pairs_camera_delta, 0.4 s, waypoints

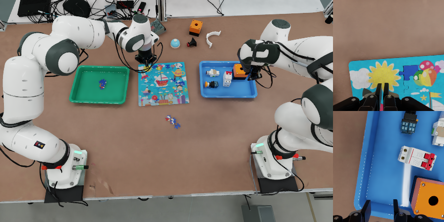R 445 -189 1093, 1 41 91, -18 -90 41, 36. L -121 -286 1260, 1 41 91, 100 1 -1, 7. Camera 1076, -1 -41 -91

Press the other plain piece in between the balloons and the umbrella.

R: position x=+0 y=+0 z=+0 rotation rx=+0.0 ry=-0.1 rz=-0.1 grip=+1 | L: position x=-114 y=+33 z=-57 rotation rx=+0.1 ry=+5.5 rz=+12.4 grip=+27
